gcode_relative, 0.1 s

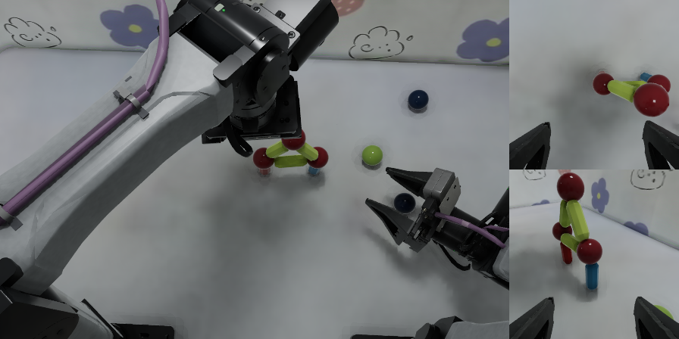R 244 -177 90, 54 83 -12, 84 -54 0, 55. L 290 23 208, 21 0 -98, 10 -100 2, 63. Camera 48 1 721, 33 3 -94, 4 -100 -2

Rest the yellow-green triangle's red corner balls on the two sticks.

T1 G91 G1 X0.0 Y0.0 Z0.0 A0.0 B0.0 C0.0 S55.7
T2 G91 G1 X-0.4 Y1.2 Z0.2 A0.0 B-0.1 C0.1 S64.2
